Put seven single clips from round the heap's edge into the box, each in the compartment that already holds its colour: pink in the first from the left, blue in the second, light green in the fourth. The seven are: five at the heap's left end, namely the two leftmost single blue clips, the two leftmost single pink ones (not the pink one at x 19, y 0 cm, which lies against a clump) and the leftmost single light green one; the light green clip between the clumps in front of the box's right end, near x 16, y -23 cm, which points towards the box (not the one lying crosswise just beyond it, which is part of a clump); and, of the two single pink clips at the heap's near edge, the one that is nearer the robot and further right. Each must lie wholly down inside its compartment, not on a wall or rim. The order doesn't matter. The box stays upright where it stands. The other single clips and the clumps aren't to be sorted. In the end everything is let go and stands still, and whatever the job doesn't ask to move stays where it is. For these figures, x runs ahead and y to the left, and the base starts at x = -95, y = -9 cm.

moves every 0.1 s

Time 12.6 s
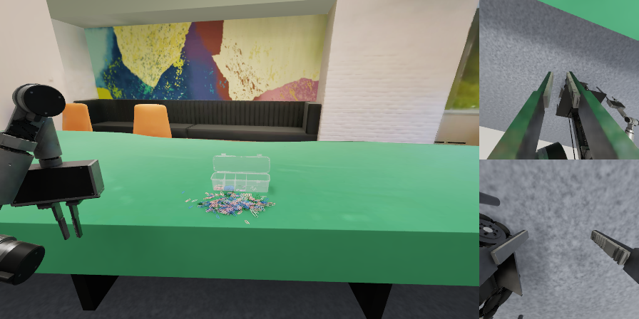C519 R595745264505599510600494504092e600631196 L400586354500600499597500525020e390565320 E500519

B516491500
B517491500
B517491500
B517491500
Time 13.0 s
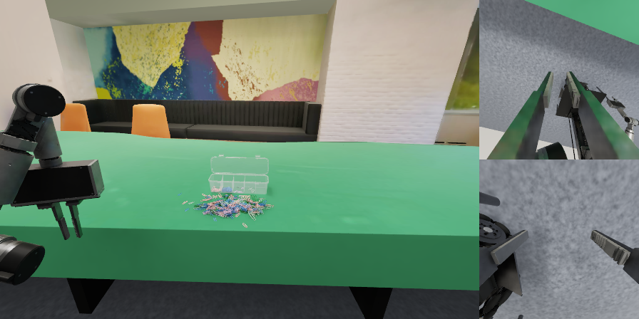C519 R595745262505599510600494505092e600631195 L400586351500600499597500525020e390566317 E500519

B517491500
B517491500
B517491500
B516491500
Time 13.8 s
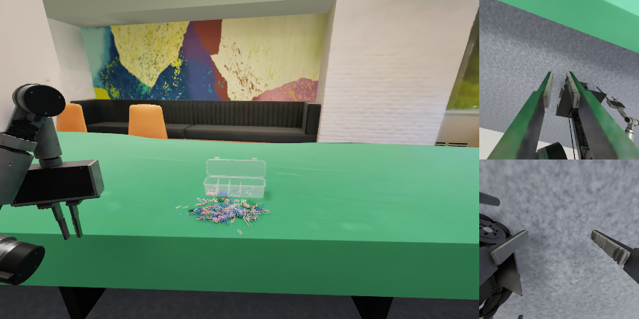C519 R595744265505599510600494506092e600630198 L399585354500600499597500526020e389565319 E500519

B517490500
B517490500
B517491500
B517491500
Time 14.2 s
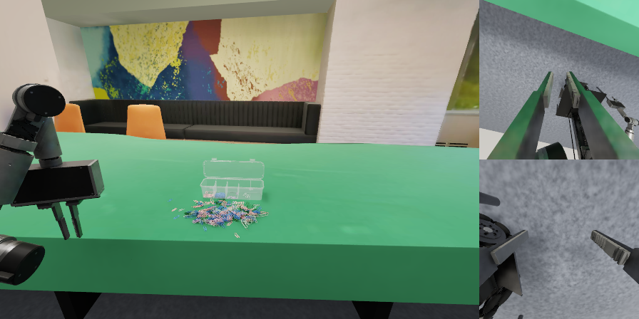C519 R597743263505599510600494505092e602629196 L401584352500600499597500526020e391564318 E500519

B517491500
B516491500
B516491500
B516491500
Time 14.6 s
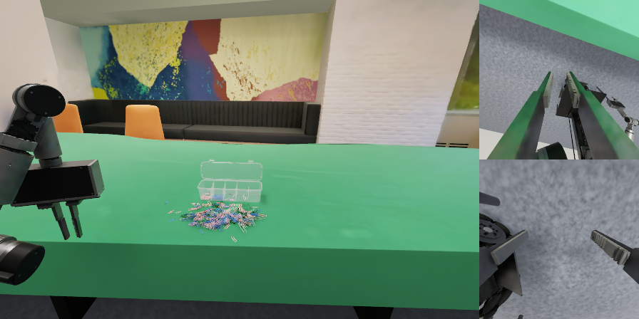C519 R596744263505599510600494505092e600629196 L401585353500600499597500525020e391564319 E500519

B517491500
B517491500
B517491500
B517491500
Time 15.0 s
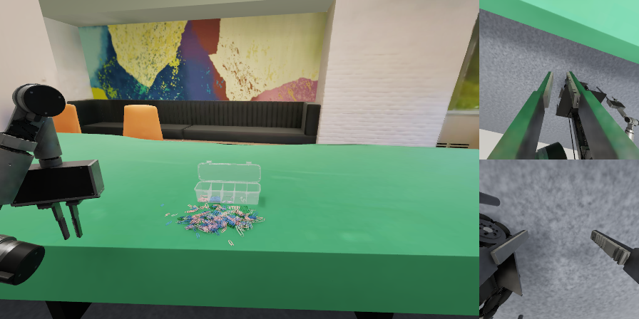C519 R593743262505599510600494504092e597628195 L398584353500600499597500525020e388563319 E500519

B517491500
B517491500
B516491500
B516491500
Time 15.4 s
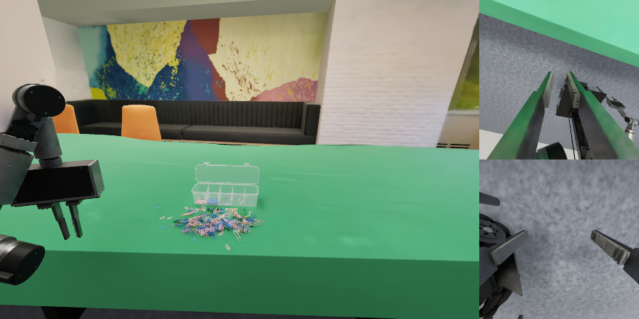C519 R597748266505599510600494504092e602634199 L403589357500600499597500525020e392569322 E500519

B516490500
B517490500
B517490500
B517491500
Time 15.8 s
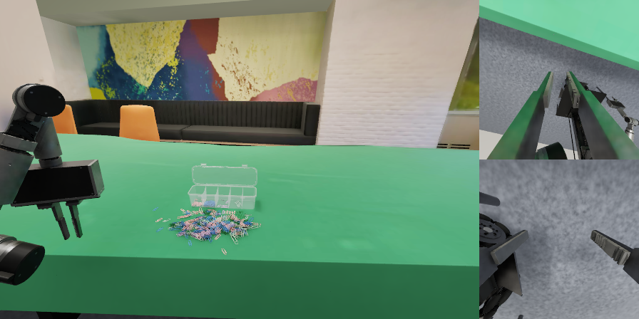C519 R594743264505599510600494504092e598629197 L400584356500600499597500524020e390564322 E500519

B517491500
B517491500
B517491500
B516491500
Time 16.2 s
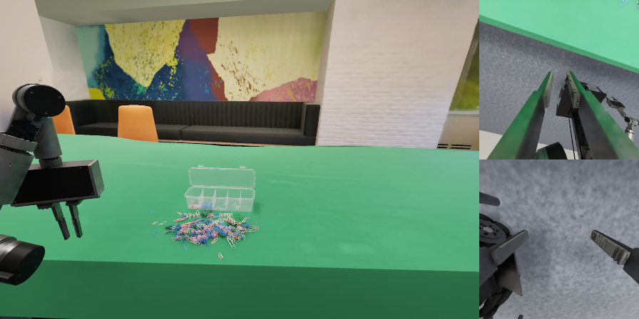C518 R594743264505599510600494503092e597628197 L400584357500600499597500524020e389563323 E500519

B516491500
B516491500
B517491500
B517491500
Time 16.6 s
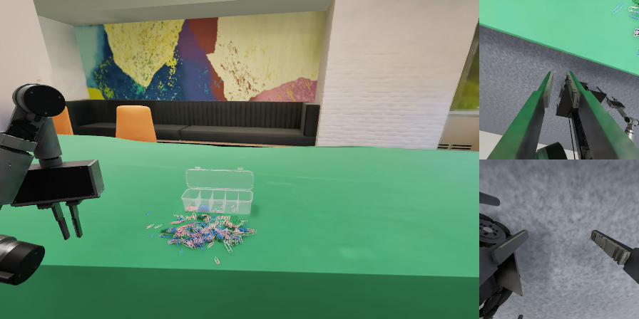C519 R594745264505599510600494504092e598631197 L400586355500600499597500525020e389566321 E500519

B517491500
B517491500
B516491500
B516491500
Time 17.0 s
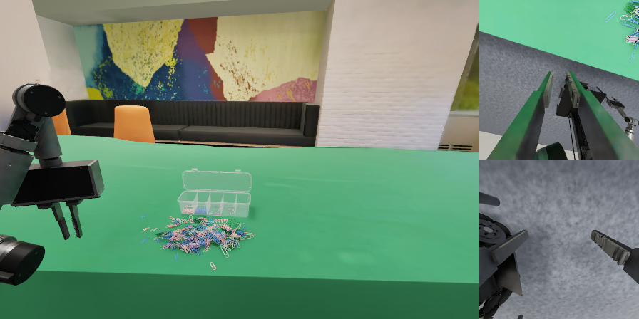C519 R596744261505599510600494504092e600630194 L401585353500600499597500524020e391565318 E500519

B516491500
B517491500
B517491500
B517491500
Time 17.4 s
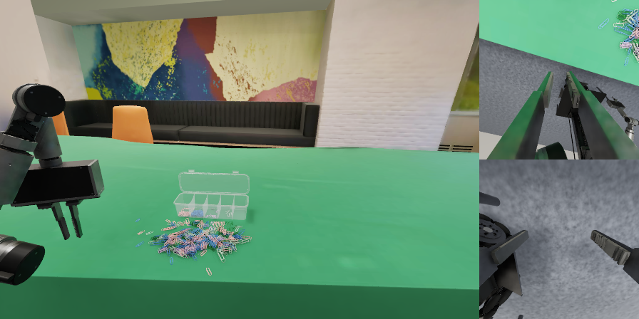C519 R595745262505599510600494506092e601631195 L400586350500600499597500526020e390566315 E500519

B517490500
B517490500
B517490500
B517491500
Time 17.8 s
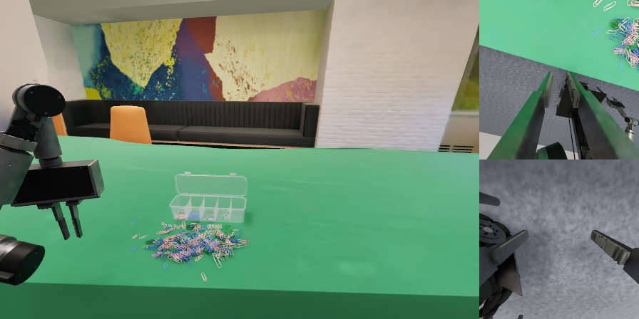C519 R597743264505599510600494505092e601628196 L401583353500600499597500526020e391563318 E500519

B517491500
B516491500
B516491500
B516491500
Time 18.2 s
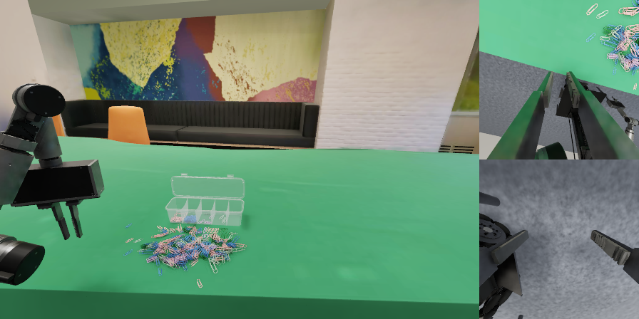C520 R598749264505599510600494505092e603635197 L402590353500600499597500526020e392570319 E500519

B517491500
B517491500
B517491500
B517491500
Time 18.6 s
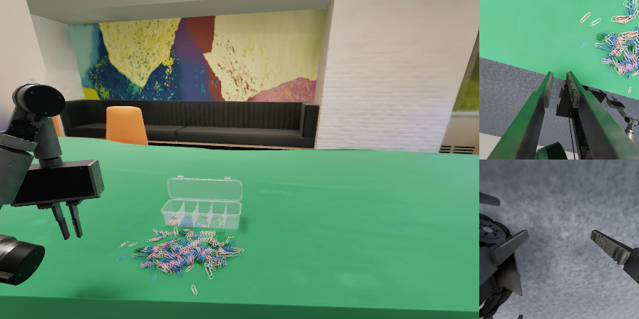C519 R597743260505599510600494504092e600628192 L402583351500600499597500524020e392563317 E500519

B517491500
B517491500
B516491500
B516491500
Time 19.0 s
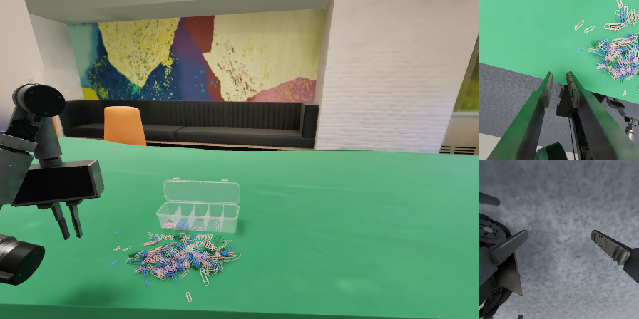C519 R596744264505599510600494505092e600630196 L400585353500600499597500526020e390565319 E500519

B516491500
B517491500
B517490500
B517490500
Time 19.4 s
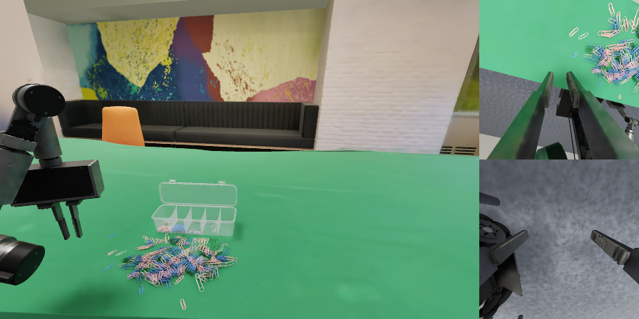C519 R595743264505599510600494505092e600629196 L400584353500600499597500525020e390564319 E500519

B517490500
B517491500
B517491500
B516491500
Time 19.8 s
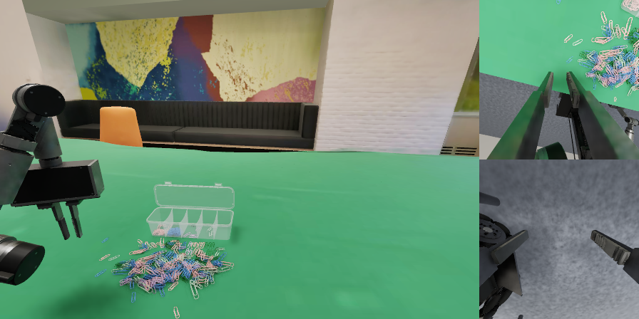C519 R594745264505599510600494506092e599630197 L398586352500600499597500526020e388565318 E500519

B516491500
B516491500
B517491500
B517491500
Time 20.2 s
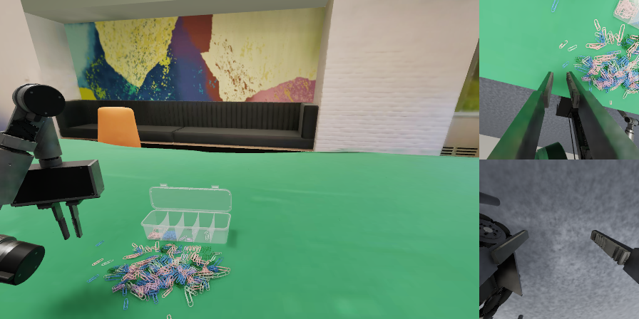C519 R595740263505599510600494504092e600625196 L401581354500600499597500525020e390560320 E500519

B517491500
B517491500
B517491500
B516491500
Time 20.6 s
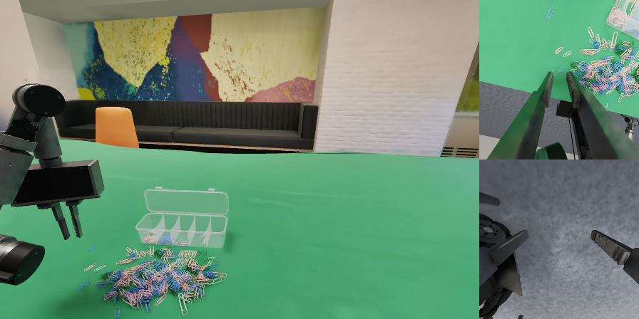C519 R592744266505599510600494504092e596629198 L398584357500600499597500524020e388564323 E500519

B516491500
B516491500
B517491500
B517491500
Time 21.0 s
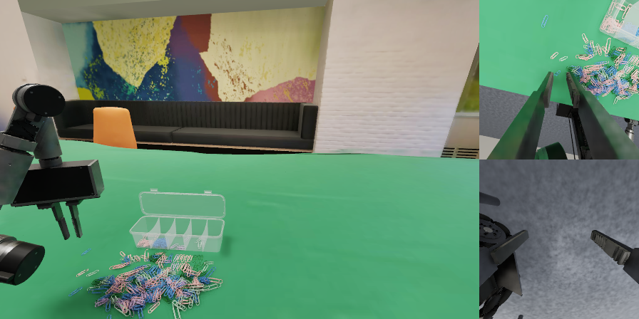C520 R598747260505599510600494506092e603633192 L402588347500600499596500527020e392568312 E500519

B517491500
B517491500
B516491500
B516491500
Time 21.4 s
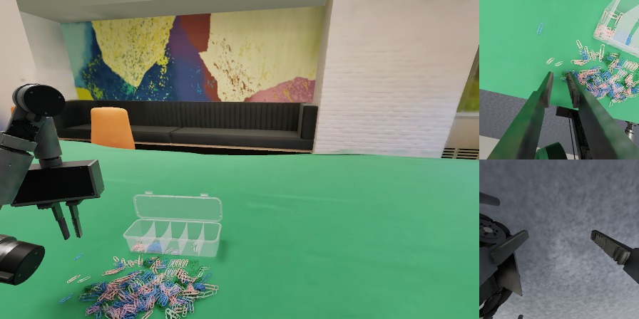C519 R598748267505599510600494506092e604633200 L401589354500600499596500527020e392568319 E500519

B516490500
B517490500
B517490500
B517491500
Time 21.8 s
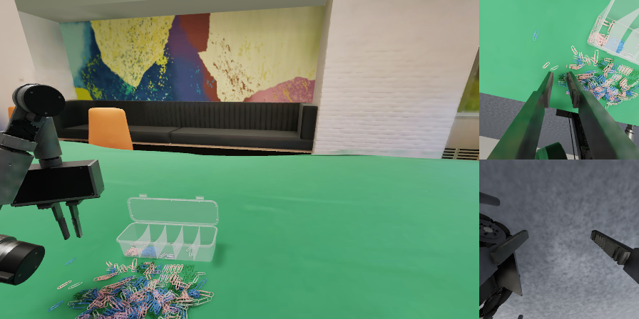C519 R597742263505599510600494506092e602628196 L401583351500600499597500526020e391563317 E500519

B517491500
B512493500
B508495500
hold
